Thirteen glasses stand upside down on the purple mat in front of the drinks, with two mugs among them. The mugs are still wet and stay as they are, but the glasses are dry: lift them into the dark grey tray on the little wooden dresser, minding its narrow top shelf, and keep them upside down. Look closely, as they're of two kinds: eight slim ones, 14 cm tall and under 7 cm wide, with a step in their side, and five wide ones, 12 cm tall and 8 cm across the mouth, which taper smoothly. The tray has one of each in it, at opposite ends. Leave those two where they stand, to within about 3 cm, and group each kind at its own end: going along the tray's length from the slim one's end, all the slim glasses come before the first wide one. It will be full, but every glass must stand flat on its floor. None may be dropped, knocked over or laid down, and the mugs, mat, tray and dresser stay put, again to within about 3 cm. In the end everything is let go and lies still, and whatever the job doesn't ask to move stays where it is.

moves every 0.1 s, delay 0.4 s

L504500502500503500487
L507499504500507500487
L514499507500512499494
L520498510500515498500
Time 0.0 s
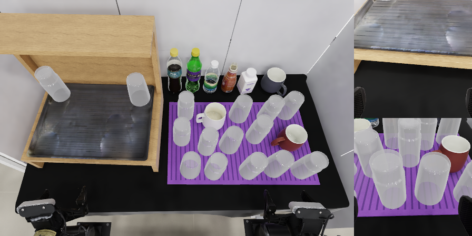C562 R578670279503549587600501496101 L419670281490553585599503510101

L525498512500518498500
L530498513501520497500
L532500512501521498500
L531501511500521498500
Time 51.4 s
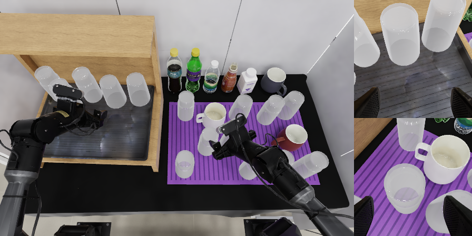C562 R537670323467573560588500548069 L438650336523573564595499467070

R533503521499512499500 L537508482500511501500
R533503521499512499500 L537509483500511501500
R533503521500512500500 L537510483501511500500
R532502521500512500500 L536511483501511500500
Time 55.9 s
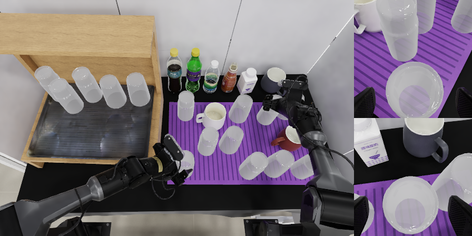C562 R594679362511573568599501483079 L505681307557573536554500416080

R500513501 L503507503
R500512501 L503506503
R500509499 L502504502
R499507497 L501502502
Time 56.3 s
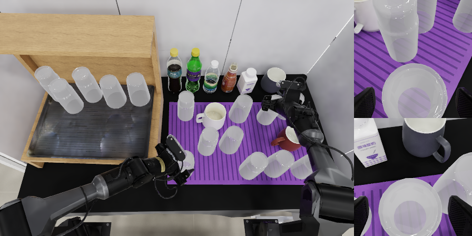C562 R594683364511572568599501483079 L507684307558573536554500416080

R499505497 L500500501
R499505497
R499505497
R499505497
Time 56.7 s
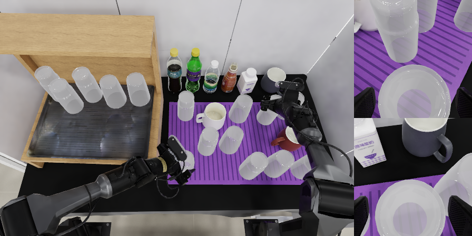C562 R595685365511573568599501483079 L508686308558573536554500416080

R499504497
R499503498
hold
hold
hold
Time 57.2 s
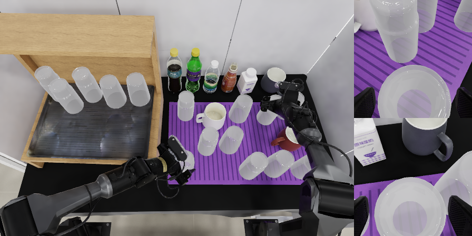C562 R595685365511573567599501483079 L508686308558573536554500416080

hold
R500499500500499500460 L499500501500500500460
R500499500500499500460 L499500501500500500460
R500499500500500500460 L500500500500500500460
R500500500500500500460 L500500500500500500460
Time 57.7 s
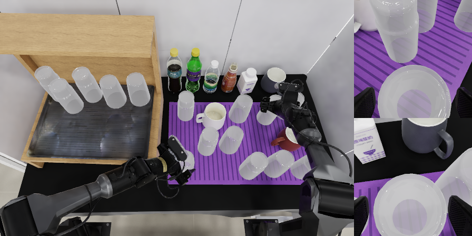C562 R594686364511573567599500483079 L508686308558573536554500416080

R500500500500500500460 L500500500499500500460
R500499500500500500460 L500500500500500500460
R498490499 L499491500
R496480497 L498483500
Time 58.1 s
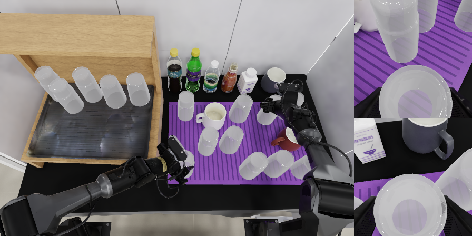C562 R594686364511573567599500484060 L508686308558573537553500415060

R490470491500498500490 L495470502500499500490
R485460487501497499490 L493458504500498499490
R480452486503495499490 L491445508502497498490
R477448486506494499490 L489439511503496496490
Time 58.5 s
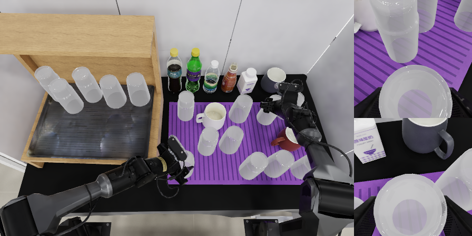C562 R594686364511574566599500484060 L508686308557574536553500415060

R477450484506494499490 L485438512503494496490
R476452482505494499490 L482440513502494497490
R477452481505494499490 L480445513502493497490
R478451480505494499490 L478449513502493497490
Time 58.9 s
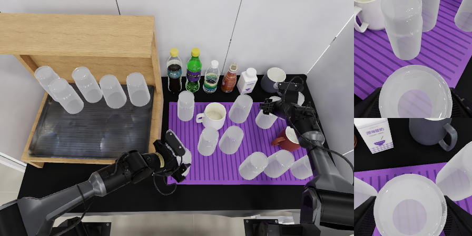C562 R590680359508577563599500486060 L505677309554576535555500416060

R479451480505494499490 L476456513503493497490
R480451479505494500490 L475461514503492497490
R478454478505493500490 L473467515503491497490
R476456477505492500490 L471471516503490497490
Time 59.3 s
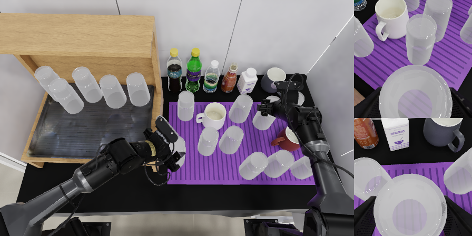C562 R583669352504577564600500493060 L499662313552576539560500420060

R472461475505491500490 L470475517503489497490
R470465474505490500490 L469477517503489497490
R468471474505489500490 L468479518503488497490
R467475473505488500490 L468479518504488497490
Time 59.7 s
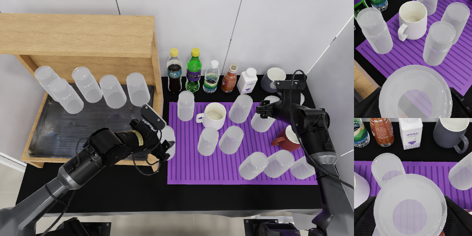C562 R576658345500577564600500499060 L490654317548576544567500426060

R466479472505487501490 L469480518504488497490
R467484471504487501490 L469480518504488498490
R468490470503486501490 L468481517504488498490
R468493470503486501490 L468481517504488498490
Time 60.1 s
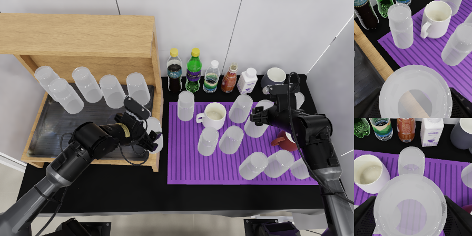C562 R566652336493577564599500511060 L480652323542576549576500435060

R468496470503485501490 L468482517504488498490
R468498470504484501490 L468482518504487497490
R468501471504484501490 L468482518505487498490
R468503473504484501490 L468483518505487498490
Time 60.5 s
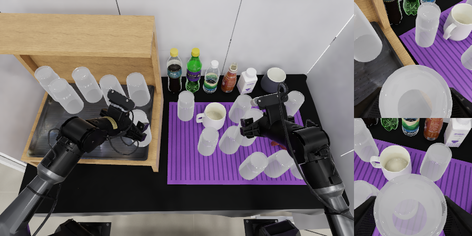C562 R555650327483576563596500526060 L470651329535577554584500446060

R467505479505484502490 L468484518504488498490
R467507483505485503490 L468485519504488498490
R467510488505486503490 L468486519504488499490
R466511491505487503490 L470489519504489499490
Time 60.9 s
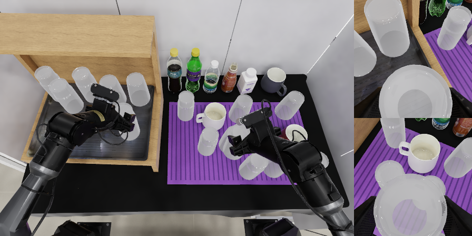C562 R545653316472577557590500544060 L459650334527576559591500458060

R465512495505488504490 L470490519504489499490
R464515499505489504490 L469489520504489499490
R464518503504490503490 L469489521505489499490
R463518505504491503490 L470488521505489499490
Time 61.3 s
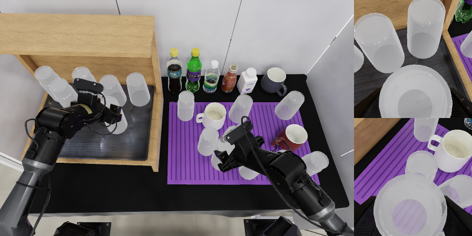C562 R534660310463577551581500558060 L447649340518576562596501471060

R474508505504494503490 L481487516506493499490
R476506505504495503490 L483488515506493499490
R477506506504496503490 L483488515506494499490
R476507506503496503490 L482489516506493499490
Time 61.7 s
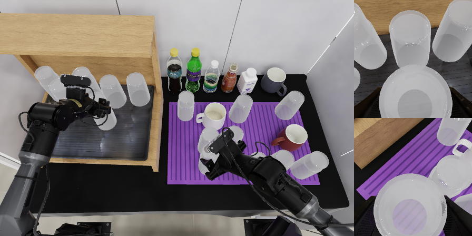C562 R524669308456577547573500568060 L437651345510577563599501483060

R483502505503497503490 L487487513506495499490
R485500505504497503490 L490487512506496499490
R485499504504497503490 L491487511506497499490
R485499504503497503490 L491487511506497499490
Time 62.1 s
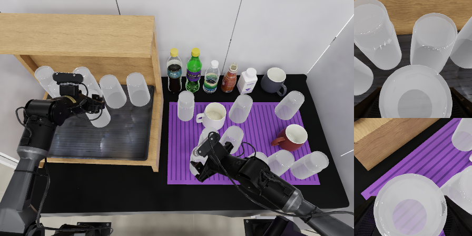C562 R517674308453576544569500572060 L430652348505577563600501491060

R487499504503498503490 L492487511506497500490
R488498504503498503490 L494487510506498500490
R488497504503498503490 L495487510507498499490
R488497504503498503490 L494487510507498500490
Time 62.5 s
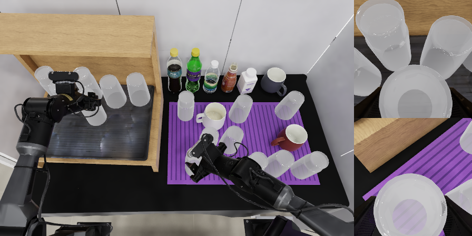C562 R513678309452576543567500574060 L427654350503577563600501495060

R488497503503498503490 L494487509506498500490
R490495503503498503490 L496488507505498500490
R492493503503499503490 L498488506505499500490
R493491503503499503490 L499487505505499499490
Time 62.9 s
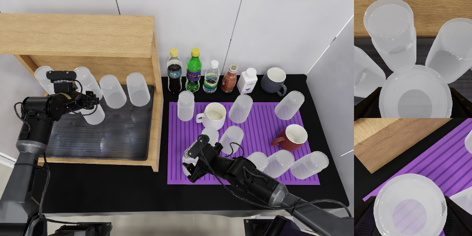C562 R511680309452576543566500575060 L424654352501577564600501497060

R494491502503499504490 L499486505505499499490
R494491503503499504490 L499486505505499500490
R494491503503500503490 L500486505505500500490
R496492502502500503490 L499488505505500500490
